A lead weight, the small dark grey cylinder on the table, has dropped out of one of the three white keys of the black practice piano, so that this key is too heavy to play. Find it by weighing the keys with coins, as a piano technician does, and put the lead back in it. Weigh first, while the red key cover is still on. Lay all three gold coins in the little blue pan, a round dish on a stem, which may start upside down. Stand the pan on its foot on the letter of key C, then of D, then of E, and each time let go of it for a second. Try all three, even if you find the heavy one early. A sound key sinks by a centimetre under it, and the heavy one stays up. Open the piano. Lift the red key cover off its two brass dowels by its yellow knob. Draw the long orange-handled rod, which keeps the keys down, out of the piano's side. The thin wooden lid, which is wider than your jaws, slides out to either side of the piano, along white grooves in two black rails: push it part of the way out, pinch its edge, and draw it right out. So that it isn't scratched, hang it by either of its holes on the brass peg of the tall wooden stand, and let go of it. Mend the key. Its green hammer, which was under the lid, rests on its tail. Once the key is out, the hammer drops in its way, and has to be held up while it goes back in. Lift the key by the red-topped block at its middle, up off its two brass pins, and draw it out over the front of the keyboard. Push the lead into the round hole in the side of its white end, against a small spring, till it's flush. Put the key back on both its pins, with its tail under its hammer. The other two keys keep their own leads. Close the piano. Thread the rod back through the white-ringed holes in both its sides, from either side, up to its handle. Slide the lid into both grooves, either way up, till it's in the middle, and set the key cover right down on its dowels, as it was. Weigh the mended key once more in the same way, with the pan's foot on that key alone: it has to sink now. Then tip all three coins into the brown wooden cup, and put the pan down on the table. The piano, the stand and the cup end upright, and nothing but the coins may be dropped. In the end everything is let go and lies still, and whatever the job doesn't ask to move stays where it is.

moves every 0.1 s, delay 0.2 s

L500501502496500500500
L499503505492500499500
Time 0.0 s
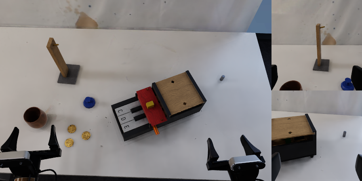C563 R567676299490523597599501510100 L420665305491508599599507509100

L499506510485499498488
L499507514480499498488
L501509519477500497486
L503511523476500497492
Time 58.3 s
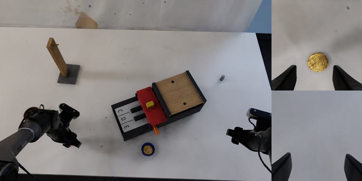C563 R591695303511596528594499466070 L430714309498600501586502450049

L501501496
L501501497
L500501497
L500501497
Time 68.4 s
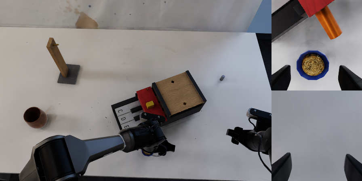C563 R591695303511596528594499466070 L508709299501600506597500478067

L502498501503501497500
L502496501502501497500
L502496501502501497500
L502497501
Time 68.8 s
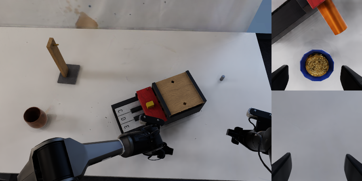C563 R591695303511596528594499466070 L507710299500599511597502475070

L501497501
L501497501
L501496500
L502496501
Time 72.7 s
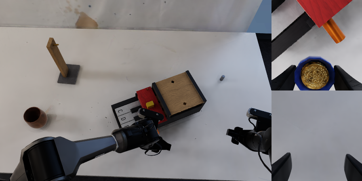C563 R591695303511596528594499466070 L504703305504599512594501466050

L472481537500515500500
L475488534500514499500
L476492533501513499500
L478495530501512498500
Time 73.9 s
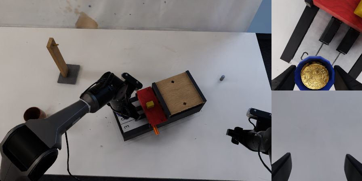C563 R591695303511596528594499466070 L484695331505599509576502436050

L498502510501502497500
L498502510501502498500
L499502509501502498500
L501500507501501497500
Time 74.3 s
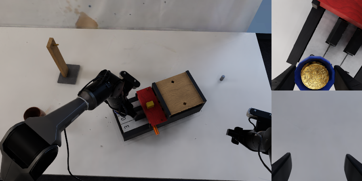C563 R591695303511596528594499466070 L482696333506599509575502433050

L502499506502500497500
L503498505502500497500
L503498504
L503498503
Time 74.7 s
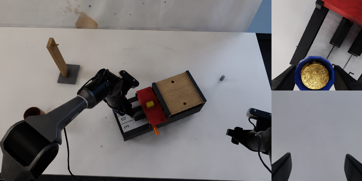C563 R591695303511596528594499466070 L481697334506599509573501432050

L502498503
L502498503
L502498502
L502498502
L502498503
L502498503
L502498502
L503498503
L502498503
L503501503501499497500
L503504503502499497500
L503505503502499497500
L502506502502499497500
L502506501502499497500
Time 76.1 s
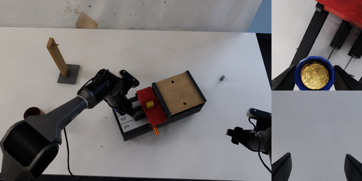C563 R591695303511596528594499466070 L482697335507599510573502432050

L502506501502499497500
L502505501502499497500
L502502502502499497500
L502500502
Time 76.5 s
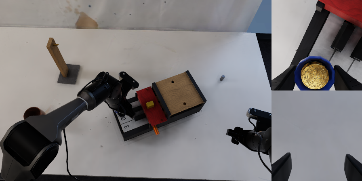C563 R591695303511596528594499466070 L481700335508599512573502432050

L502499502501499498519
L502499501501499498519
L502499501501499498511
L502499501
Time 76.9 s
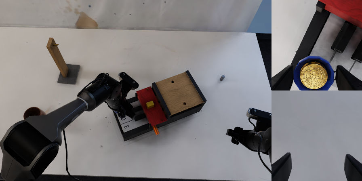C563 R591695303511596528594499466070 L482700335509599512573502432062

L501499501
hold
hold
L501498501
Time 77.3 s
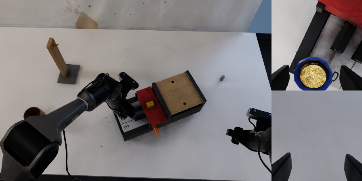C563 R591695303511596528594499466070 L482701335509599513574502432068

L501498500
L501498500
L501498500
L501498500
L501498501
L500498501
L500498501
L501498500
L501498500
L501498500
L500498501
L500498501
L500497500
L500498500
L501498500
L501498500
L501497501
L500500501500500497500
L499502502500500495500
L499503502500500495500
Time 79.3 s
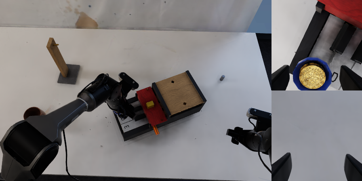C563 R591695303511596528594499466070 L482701335510599513574501433068

L499503502501500495500
L499501502501500496500
L500500502501500496500
L500499501501501497495
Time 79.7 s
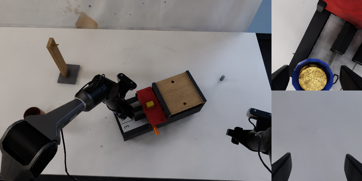C563 R591695303511596528594499466070 L482703335514598512575497433068

L500498501501501498495
L500497501501501499492
L500497501501500499492
L500497501501500499492
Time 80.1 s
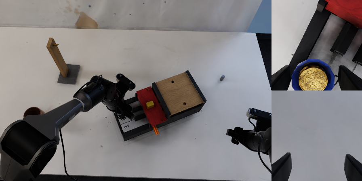C563 R591695303511596528594499466070 L482703335516598512574496433062

L500497501501500500492
L500497501501500500492
L500497501501500499492
L499497502501500499492
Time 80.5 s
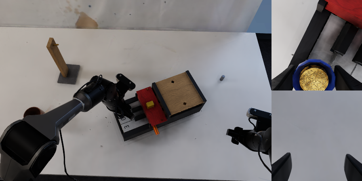C563 R591695303511596528594499466070 L482703335516598512574496433051

L499497502501501500495
L500497501501501500495
L500497501501500500506
L500497501
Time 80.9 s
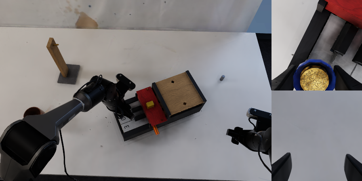C563 R591695303511596528594499466070 L482703335516598512574496433050

L500497501
L499497502
L499497502
L499497502
L499497502
L499497502
L499497501
L500497501
L500497501
L500498501
L500498501
L500498501
L499498501
L499498501
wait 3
L501489498
L502478496
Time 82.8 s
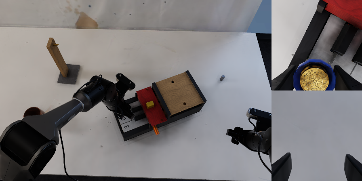C563 R591695303511596528594499466070 L482703335517598512574496433050

L506481488499501503500
L509489483498501505500
L510497480497501505500
L506500486497500504500
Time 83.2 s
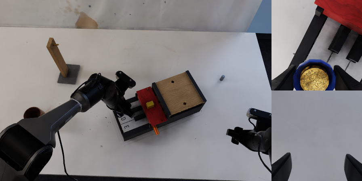C563 R591695303511596528594499466070 L482698334516598513574497433050

L505500490498500503500
L504501491498500503500
L505502491498501503500
L504502492
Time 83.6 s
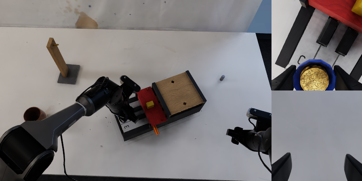C563 R591695303511596528594499466070 L484698330512599511574499433050

L503505495
L502508496
L501508497
L501509497
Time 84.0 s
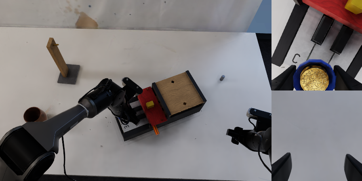C563 R591695303511596528594499466070 L486698328511599511574499433050

L500511498
L500510498
L500509498
L500508498499500502519
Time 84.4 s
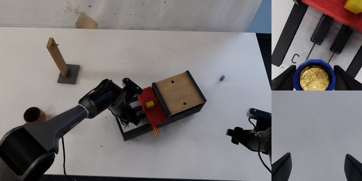C563 R591695303511596528594499466070 L486699328511599511574499433050

L500508498499500502519
L501508498499500501511
L501508498
L500508498
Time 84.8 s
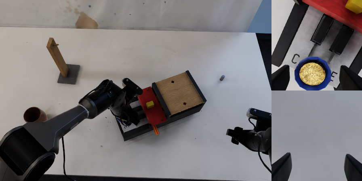C563 R591695303511596528594499466070 L486699328511599511574500433068

L500508497
L500508497
L500508497
L501507498
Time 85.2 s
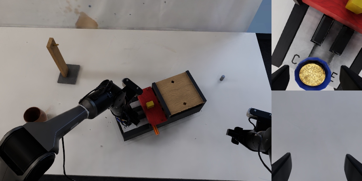C563 R591695303511596528594499466070 L486699328511599511574500433068

L500507498
L500507498
L501507498
L501507498
L500507498
L500507498
L501507498
L501507498
L500507497
L500507498
L501507498
L501507498
L500507498
L501507498
L501507498
L500507498
L500509498499501500500
L499510498499501499500
L498511498500501498500
L498510498500501497500
L499508499500500496500
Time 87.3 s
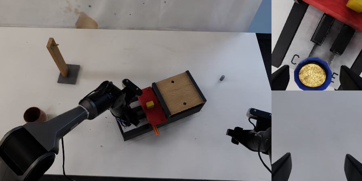C563 R591695303511596528594499466070 L485700328511599512574500433068

L499505499500500496500
L500504499500500497500
L500503499
L500503499500500498495
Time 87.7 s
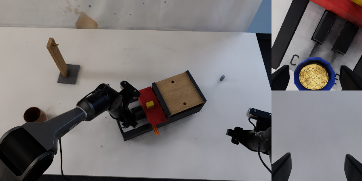C563 R591695303511596528594499466070 L484703327514598512573498432068

L501502499500500498495
L501502499500500499492
L501501499499499499492
L501501498499499499492
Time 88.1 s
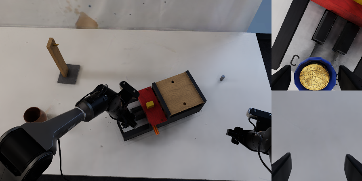C563 R591695303511596528594499466070 L484703328515598513573497432062

L501501499499500499492
L501502499499500499492
L501502498499500499492
L500501499499500499492
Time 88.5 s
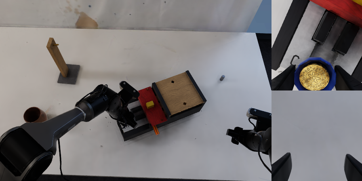C563 R591695303511596528594499466070 L484703328515598513573497432051

L500502499499500500495
L501502498499499500495
L501501498499499499506
L500502498
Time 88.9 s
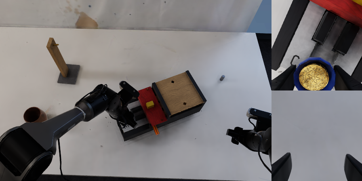C563 R591695303511596528594499466070 L484703328516598513573497432050

L500502499
L501502498
L501501498
L501502499
L501502498
L501501498
L501501499
L501502498
L501502498
L501502498
L501502498
L502491496499500500500
L502480494
L505481487498500503500
L509486483498500504500
L510494481498500505500
